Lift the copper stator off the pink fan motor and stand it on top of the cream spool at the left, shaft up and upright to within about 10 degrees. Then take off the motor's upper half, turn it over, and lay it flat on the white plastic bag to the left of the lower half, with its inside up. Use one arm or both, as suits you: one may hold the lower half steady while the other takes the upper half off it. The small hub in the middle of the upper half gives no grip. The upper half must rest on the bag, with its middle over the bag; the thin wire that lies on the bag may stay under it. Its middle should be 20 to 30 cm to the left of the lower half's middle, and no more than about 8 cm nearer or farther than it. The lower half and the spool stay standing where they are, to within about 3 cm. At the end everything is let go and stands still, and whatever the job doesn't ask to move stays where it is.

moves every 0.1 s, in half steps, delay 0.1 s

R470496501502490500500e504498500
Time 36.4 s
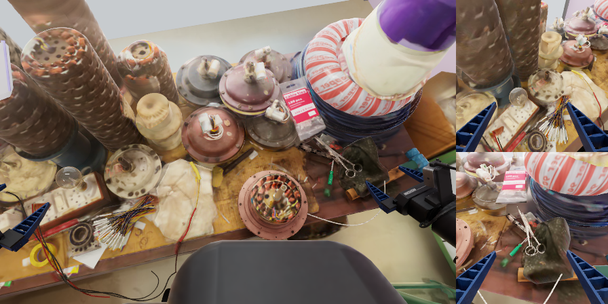C567 R601662305466560573591502541101e598637196 L397628281529556578593501464101e400623179

R393484500510462503500e510490499
R307470485517432508500e520480498
R260460451521420514500e527474497
R262454417520422522500e525472495
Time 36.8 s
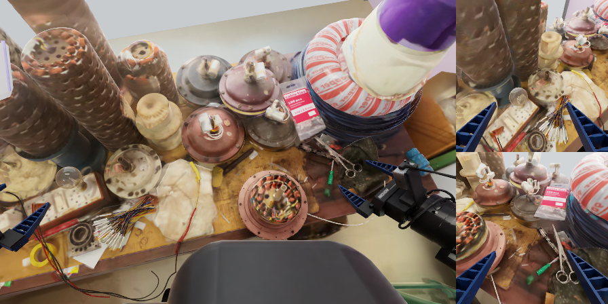C567 R572657303440550563573500569101e601635196 L397628281529556578593501464101e400623179

R307458406513436526500e523474494
R385472431506462519500e516482498
R457490469501486506500e506490499
R493500493
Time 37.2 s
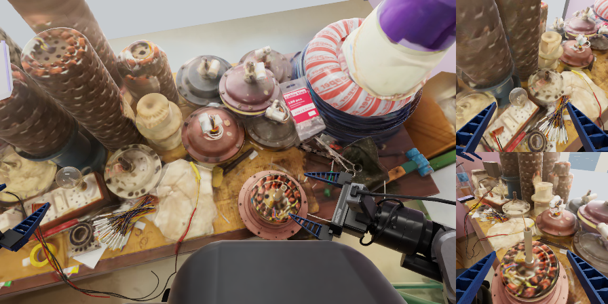C567 R540649289415535540543501590101e604631195 L397628281529556578593501464101e400623179

hold
hold
hold
R492506503500500498483
R483510506500500500483
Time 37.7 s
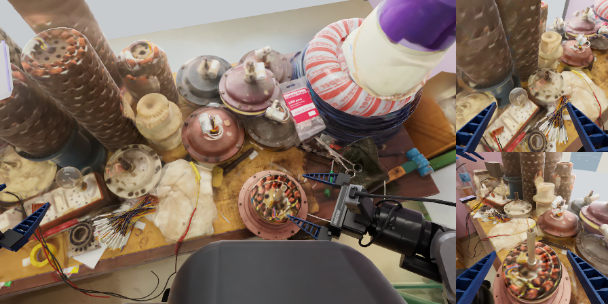C567 R538649288415535539542501591097e605631195 L397628281529556578593501464101e400623179

R483506506500498500491
R485504506500498500460
R485506508500500500460
R485508506500500500474
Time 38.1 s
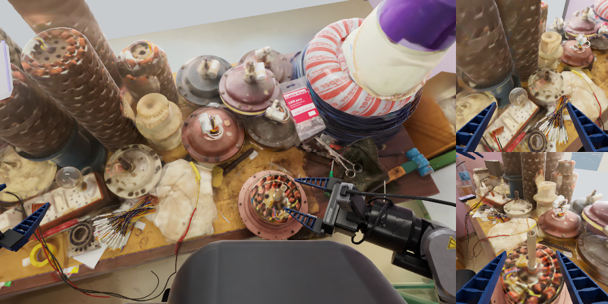C567 R535651290415535538541501591061e604632197 L397628281529556578593501464101e400623179

R485506504500500500494
R485504506
R487502505
R487502505
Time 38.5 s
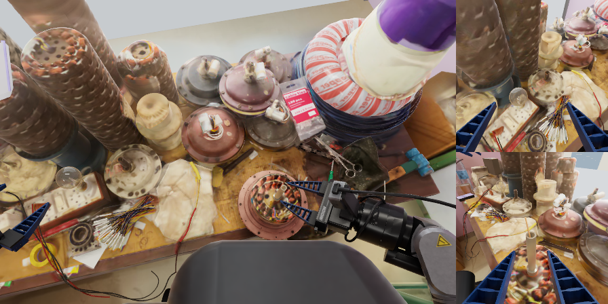C567 R533652291415536538541501591045e604633198 L397628281529556578593501464101e400623179

R489502505
R489500505
R489500505
R489502505
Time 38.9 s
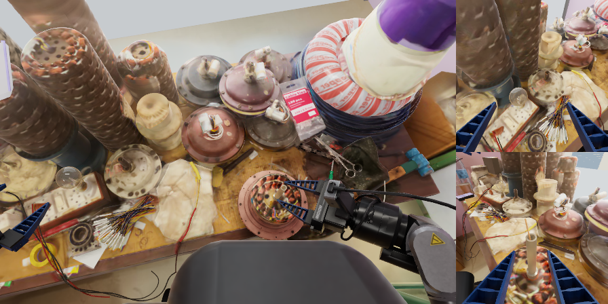C567 R531653291415536538541501591045e604634199 L397628281529556578593501464101e400623179

R489502505502500502483
R489500505502500502483
R491502505500500502491
R489502505
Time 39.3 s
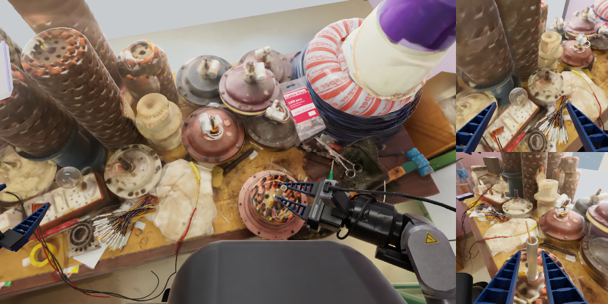C567 R529654292415536538540500591029e604634200 L397628281529556578593501464101e400623179

R489502507
R489502507
R493502505
R498500502500502502471
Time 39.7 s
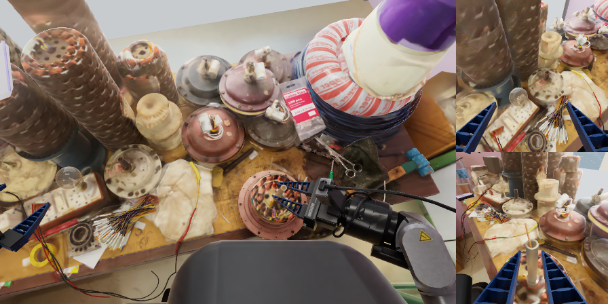C567 R528655293414536537540501592029e603635202 L397628281529556578593501464101e400623179

R500498502500502502471
R498498500500500502484
R498498500500500502484
R498498500500500502484
hold
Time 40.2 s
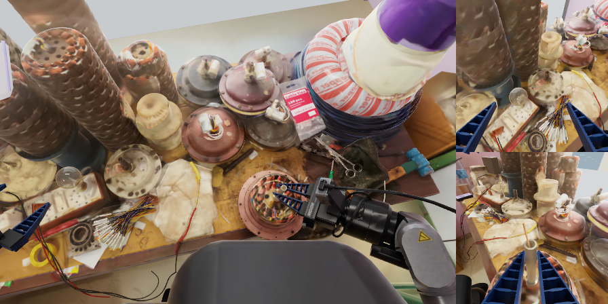C567 R528655293415535538541501591017e603635201 L397628281529556578593501464101e400623179

hold
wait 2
R498492500
R498484500
R489462505
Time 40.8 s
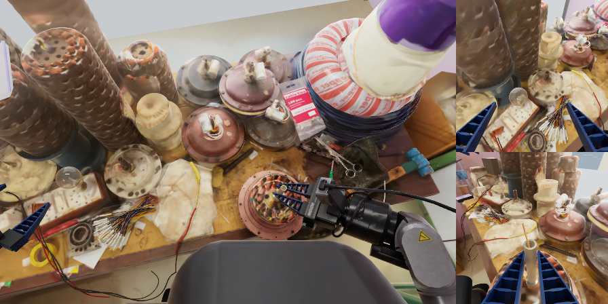C567 R528654293414535538541502591017e603635202 L397628281529556578593501464101e400623179

R482444514
R464430532508500499490
R451428543508500499490
R436424547508498501490
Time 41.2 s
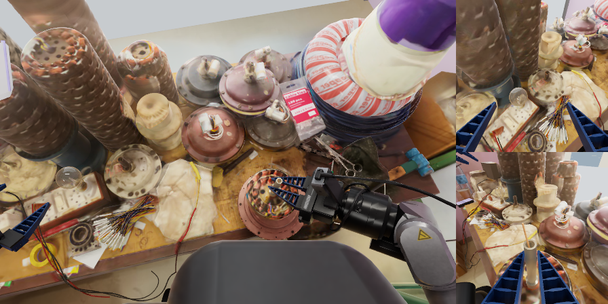C567 R524648295415536538542504591017e605635207 L397628281529556578593501464101e400623179

R430424549508498501490
R428420552508500501490
R428418550508498501490
R432422547510496501490
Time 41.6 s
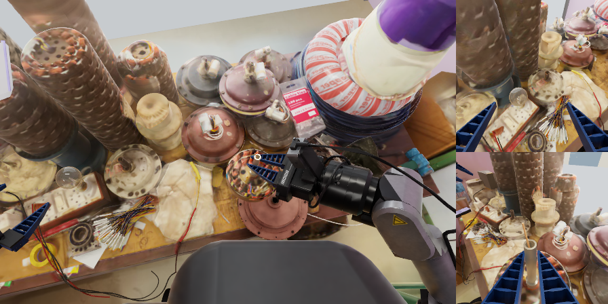C567 R509634305415537538542505591017e605634229 L397628281529556578593501464101e400623179

R438430548508498501490
R454442535508500503490
R467452523508500503490
R484472514506500503490
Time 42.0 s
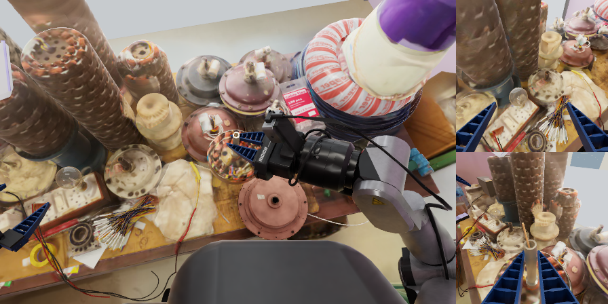C567 R499625312415537537541503591017e600632246 L397628281529556578593501464101e400623179

R493478509506500503490
R497482508506502505490
R497480506506502505490
R497480506506500505490
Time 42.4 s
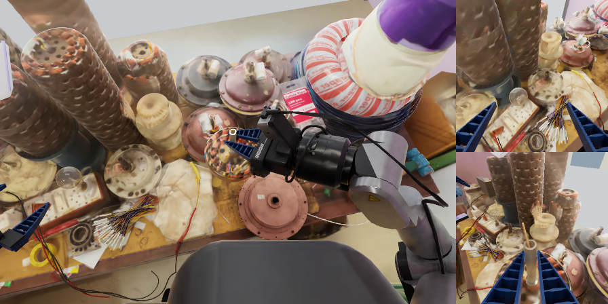C567 R498624313415537537541502591017e599632249 L397628281529556578593501464101e400623179

R498480504506500505490
R499484506
R500490504
R500494502
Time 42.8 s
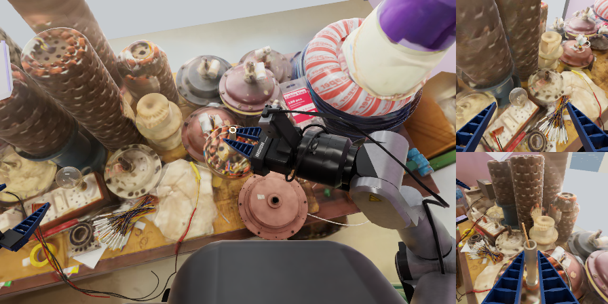C567 R498623313415536538541501591017e599632249 L397628281529556578593501464101e400623179

R500496500
hold
hold
hold
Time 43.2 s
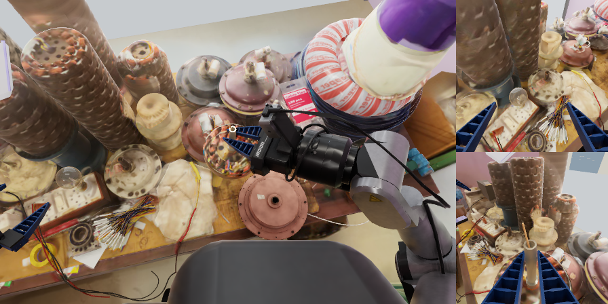C567 R498622314414535538541501591017e599632249 L397628281529556578593501464101e400623179

hold
R496498504e497500506
R484496514498500504490e490498517
R467494527495498508490e479498530
R449494539493496511490e469494545
R433492545491494513490e458490556
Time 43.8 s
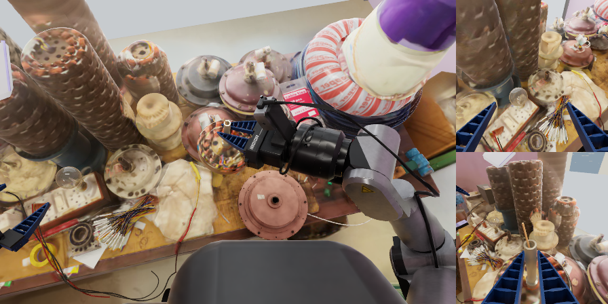C567 R493621318413532537541505591017e596631253 L397628281529556578593501464101e400623179

R418494549491492511490e449484565
R406498552491492509490e442476570
R400502553491494507490e436466571
R396508553494496503490e430460569
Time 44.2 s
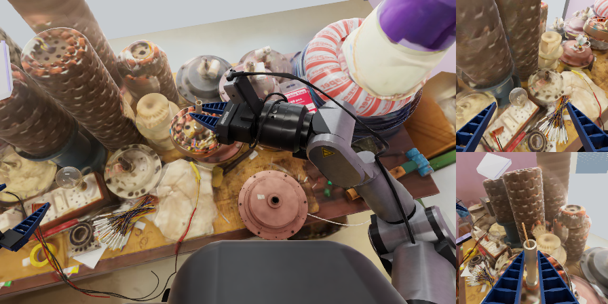C567 R477621329409527532536514592017e585628266 L397628281529556578593501464101e400623179

R396512553496496498490e426452566
R402514552501498494490e425446560
R412514551505502490490e426442550
R424512550507502489490e431440543
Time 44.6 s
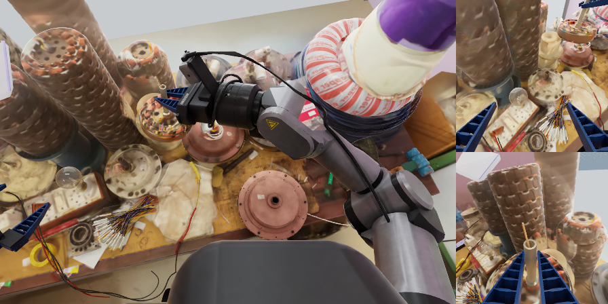C567 R456624340409529530536515592017e571619278 L397628281529556578593501464101e400623179

R438508552509504487490e434442533
R454502551511506487490e443446526
R467496545513506489490e454454517
R478494536511504491490e467466510
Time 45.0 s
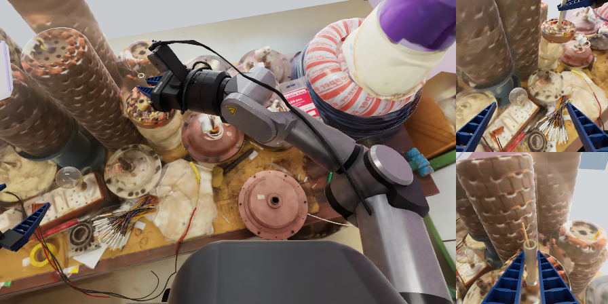C567 R445627350413534535539506592017e559609284 L397628281529556578593501464101e400623179

R489492523507504495490e479478506
R497494512e494488503
R502496504
R504496504
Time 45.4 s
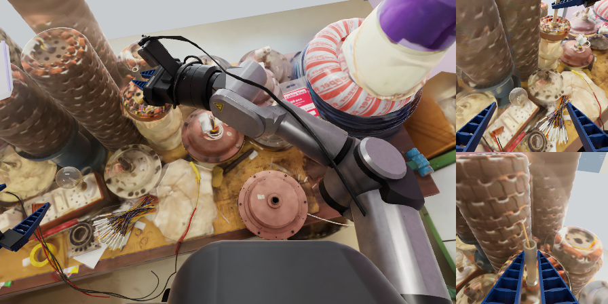C567 R442626353415535538541502591017e555605285 L397628281529556578593501464101e400623179

R504496504
R503494506
R503496506
R504498504
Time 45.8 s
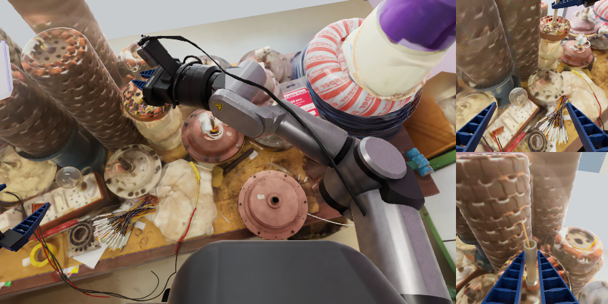C567 R442626353415535538541501591017e554605285 L397628281529556578593501464101e400623179

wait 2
R504502502
R504506502
R504510502
R504510502
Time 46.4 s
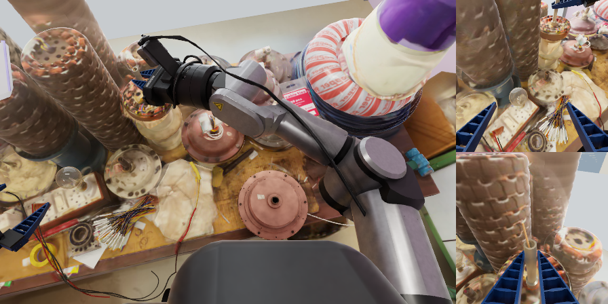C567 R442626353415535538541501591017e554605285 L397628281529556578593501464101e400623179

R502510502
R502512502
R502514500
R498510498
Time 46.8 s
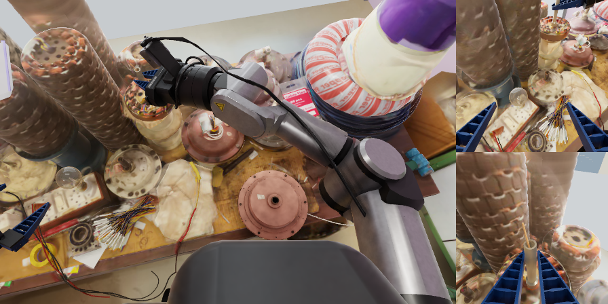C567 R443627354415535539542501591017e555605285 L397628281529556578593501464101e400623179

R496510498
R496512496
R495514493
R495514493
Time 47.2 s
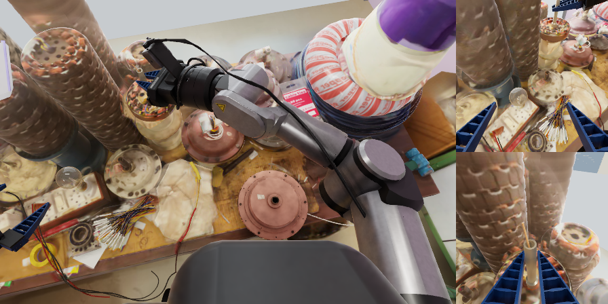C567 R444629355415535539542501591017e555606285 L397628281529556578593501464101e400623179

R493512493
R494514495
R495516493
R500500500500500500490
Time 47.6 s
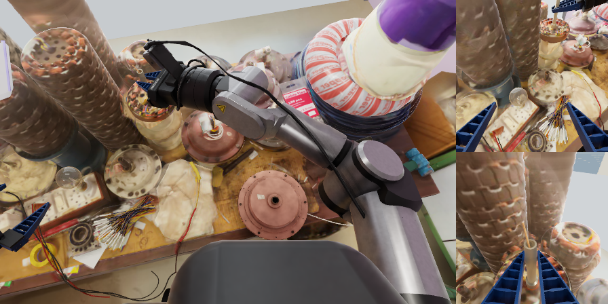C567 R443630355415534539542501591017e555607285 L397628281529556578593501464101e400623179

hold
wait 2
R500502500500500500516
R500502500500500500516
R500508498498500498512
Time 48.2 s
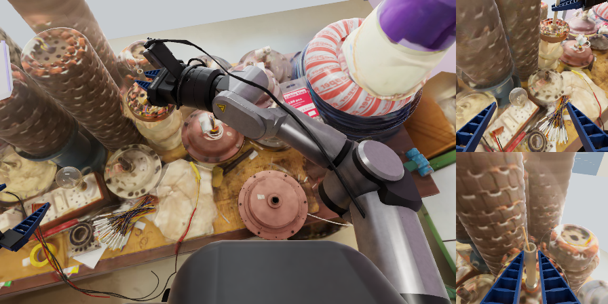C567 R443627355414533540542501591025e555607285 L397628281529556578593501464101e400623179

R503526494
R504520496
R502514498
R502508498
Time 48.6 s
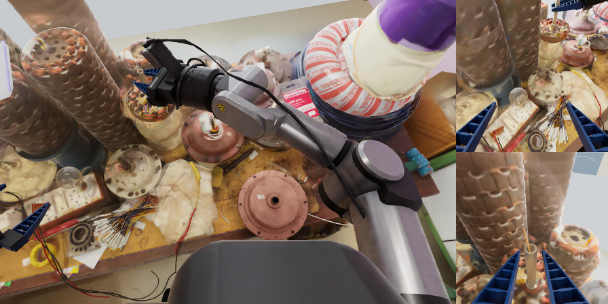C567 R443628355415534540542501591031e555607285 L397628281529556578593501464101e400623179

R511496495500500500506
R519488490500500500506
R542468483500498500500
R558454470500494498500
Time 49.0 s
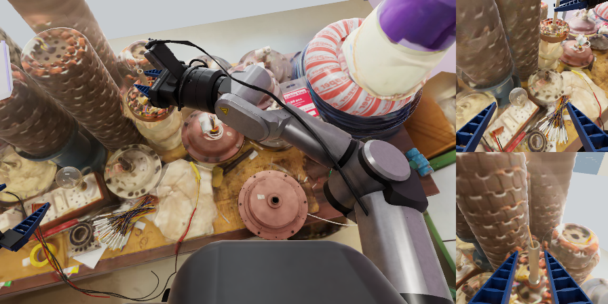C567 R445627352414534539541501591037e559606285 L397628281529556578593501464101e400623179

R563440457502490500489
R560438444502484500489
R557438438500480500482
R555436438500480500487
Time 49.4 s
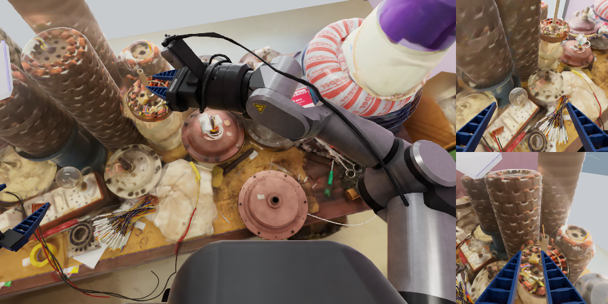C567 R457616341411534529532501595024e573602284 L397628281529556578593501464101e400623179

R553438441500482500486
R550442445500482500492
R536458462502488500490
R525472477500494500495
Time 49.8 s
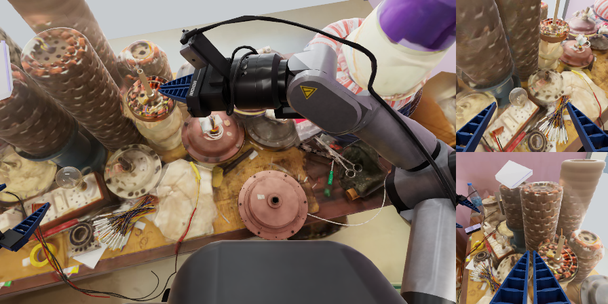C567 R466604329408535517518501598003e583599281 L397628281529556578593501464101e400623179

R513490487
R508494501
R504500502
R504498502
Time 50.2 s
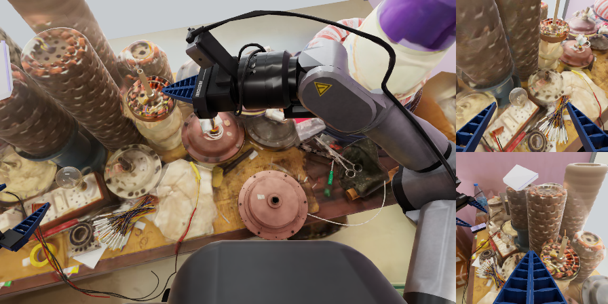C567 R468602326407535514516501599000e585598280 L397628281529556578593501464101e400623179

R504498502
R504498502
R504498502
hold
hold
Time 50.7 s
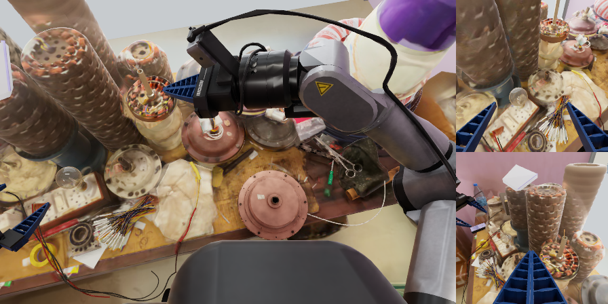C567 R468602327407535515516501599000e585598280 L397628281529556578593501464101e400623179

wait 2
R508510505e506504497
R533534514500504498500e519514488
R567570528499508494500e539526474
R599602533499510490500e555534460
R624628528496512485500e566538445
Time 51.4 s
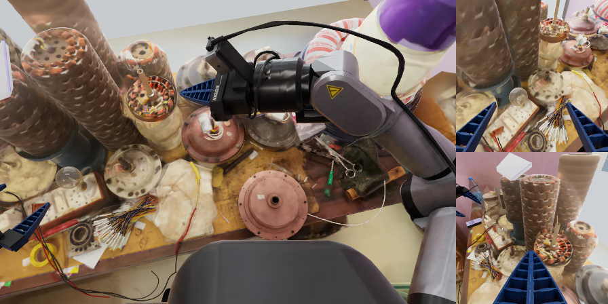C567 R478611330409537518519500598000e591601276 L397628281529556578593501464101e400623179

R645650514494512483500e574536430
R660662493494510481500e577528418
R670668470492510477500e574518410
R669662448491508475500e569508407
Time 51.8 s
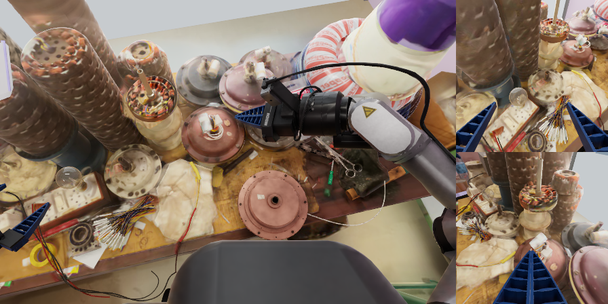C567 R508641332416549523525499597000e605607262 L397628281529556578593501464101e400623179

R661650429489504475500e558496410
R648632416489502475500e549484419
R628608414490500479500e540478428
R604584419492498483500e528476443
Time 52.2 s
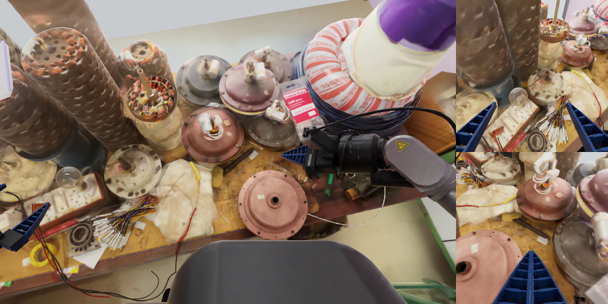C567 R539669318426564521527499596000e617606245 L397628281529556578593501464101e400623179

R577560436492498485500e519480460
R545534461495498491500e511488477
R516512484e503494490
R505502494
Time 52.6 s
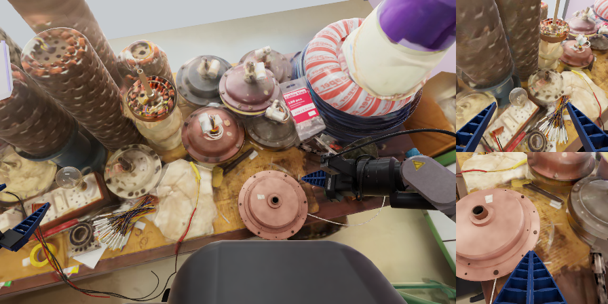C567 R552679307432571517525501597000e620602237 L397628281529556578593501464101e400623179

R500502498
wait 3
L502500502e500500500
L509502509500502496500e500502504
L522506517503504490500e499506506
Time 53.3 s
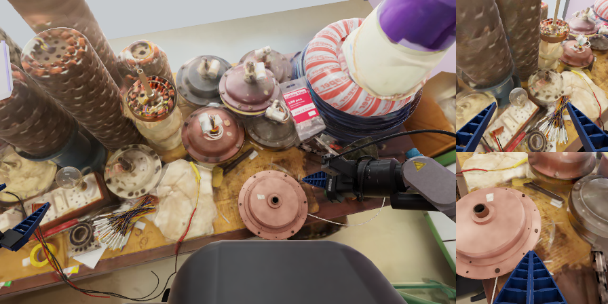C567 R553680307432571517525501597000e620602237 L397628281530556578593500464101e400623179

L533508526504506486500e499508510
L543512533504508482500e496510514
L552512538504508478500e496510516
L562514541505510474500e496512518
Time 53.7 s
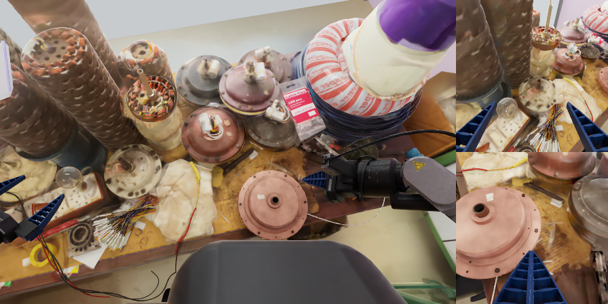C567 R553680307432571517525501597000e620602237 L404630287539550578591491460101e399625181

L572514544503512472500e496514522
L580516545504510468500e495516524
L586516544502510466500e497516524
L592518540498510464500e497518526
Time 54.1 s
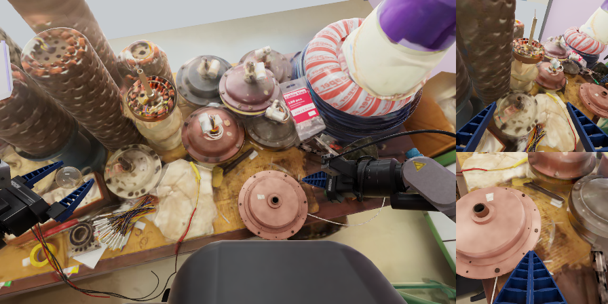C567 R553680307432571517525501597000e620602237 L419633296553537576585474453101e399628185

L596518539498510462500e497518528
L601520533496510459500e499518528
L603524530490508461500e499518528
L604528524488508460500e499516530
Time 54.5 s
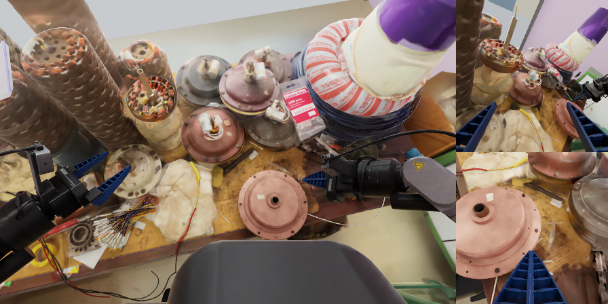C567 R553680307432571517525501597000e620602237 L439637304566521572571450450101e399631191

L607530516486508462500e501516528
L606536510480506464500e503516528
L604538501478506463500e503516527
L603542493477504467500e503514527
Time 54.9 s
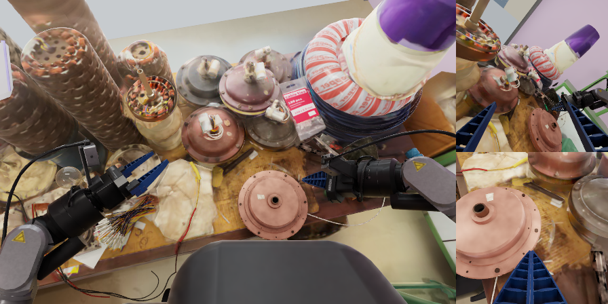C567 R553680307432571517525501597000e620602237 L458642308573511568554430453101e399635196

L600550487475504471500e503512525
L599552477471504473500e503512525
L594558470468504478500e504510523
L589558461470504481500e502508520
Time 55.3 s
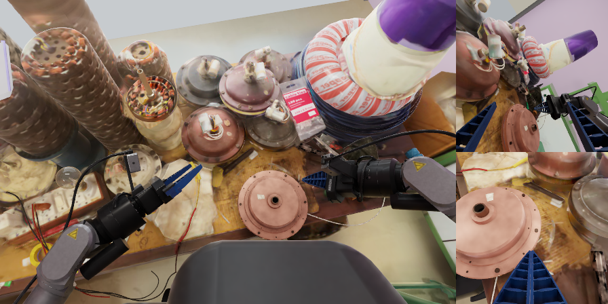C567 R553680307432571517525501597000e620602237 L481653305576506565534411469101e400638201

L581560455470504485500e502508520
L574564448469504489500e502506516
L566562445471504493500e502506516
L559562442470502495500e500504514
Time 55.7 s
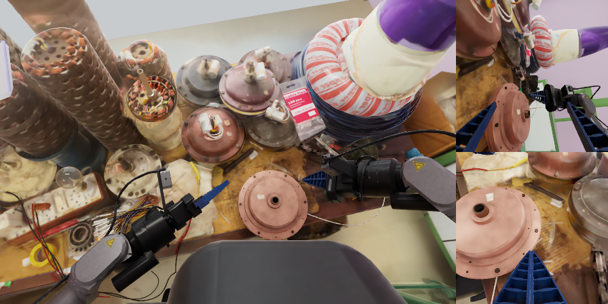C567 R553680307432571517525501597000e620602237 L497665295578512561523403489101e400639205

L551556443476502497500e501504512
L543552442478504500500e501504512
L534546447480504500500e499502512
L527540453482504500500e501502508
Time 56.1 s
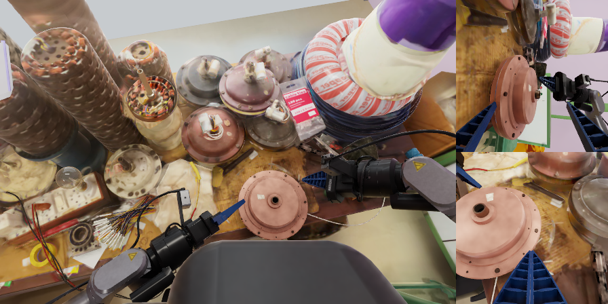C567 R553680307432571517525501597000e620602237 L507676284579521557521402506101e401640207

L520532462486502500500e499502508
L513524471490502501500e499500506
L506516483e500500504
L501508494e500500502
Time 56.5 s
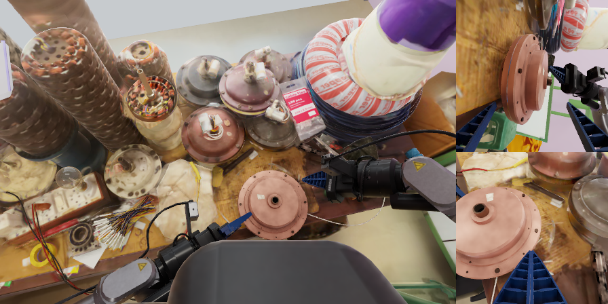C567 R553680307432571517525501597000e620602237 L511681277580526554521403515101e401640208

hold
hold
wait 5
R498504500
R496508498
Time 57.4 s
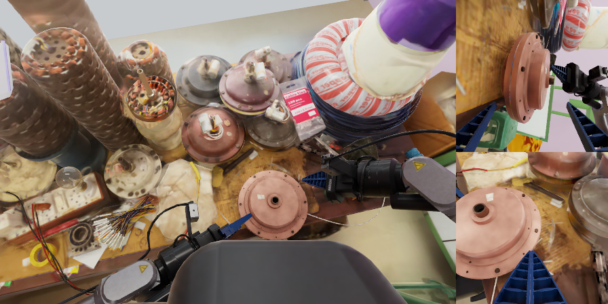C567 R553680307432571517525501597000e620602237 L511682277580526554522404515101e401640208

R492514495
R489518493
R483512488
R479506486
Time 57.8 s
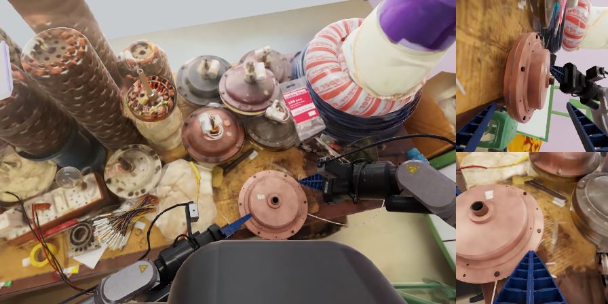C567 R551683306432571517525501597000e620604237 L511682277580526554522404515101e401640208

R479500486
R481498486
R482500480
R484500478
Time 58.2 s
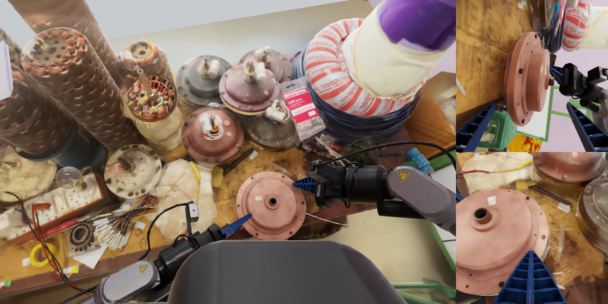C567 R546682304431570518525500597000e620604237 L511682277580526554522404515101e401640208

R484502478
R484502478
R482502478
R484500478
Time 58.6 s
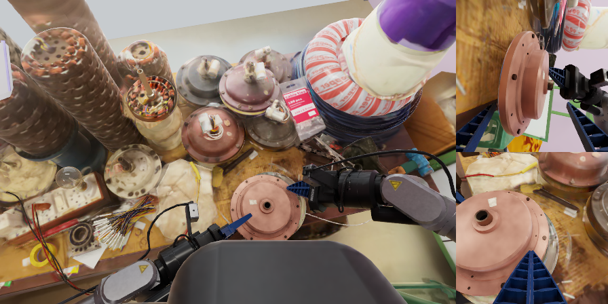C567 R541682301431570518525500597000e620603237 L511682277580526554522404515101e401640208

R484500478
R484502478
R484502478
R484502478
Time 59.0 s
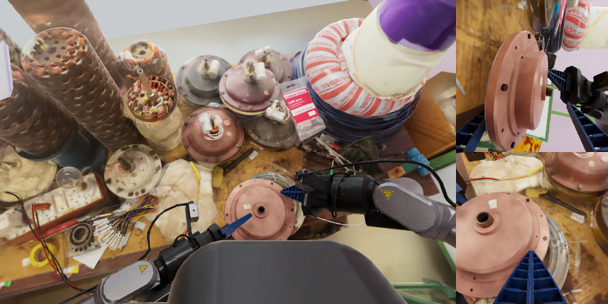C567 R537681298431570518525500597000e621602237 L511682277580526554522404515101e401640208

R490502483
R494502485
R511494493
R523486496
